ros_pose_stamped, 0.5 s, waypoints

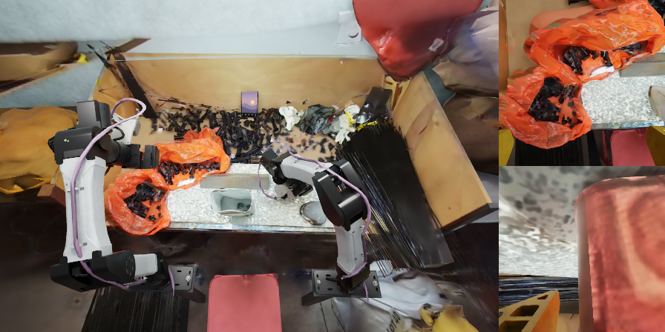R 347 -190 43, 29 -58 -76, 90 44 1, 42. L 271 335 315, 45 -2 -89, -2 -100 1, 94. Camera -126 -3 936, 52 2 -85, 3 -100 -1
right_pose: {position: {x: 0.3474, y: -0.1899, z: 0.0433}, orientation: {x: 0.501, y: 0.794, z: -0.177, w: 0.295}}
right_gripper: {position: 0.0423}
left_pose: {position: {x: 0.2707, y: 0.3348, z: 0.3149}, orientation: {x: 0.973, y: -0.009, z: 0.232, w: 0.006}}
left_gripper: {position: 0.0944}

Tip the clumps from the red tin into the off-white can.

right_pose: {position: {x: 0.3450, y: -0.1959, z: 0.0388}, orientation: {x: 0.500, y: 0.795, z: -0.183, w: 0.291}}
right_gripper: {position: 0.0421}
left_pose: {position: {x: 0.2707, y: 0.3347, z: 0.3151}, orientation: {x: 0.973, y: -0.009, z: 0.232, w: 0.006}}
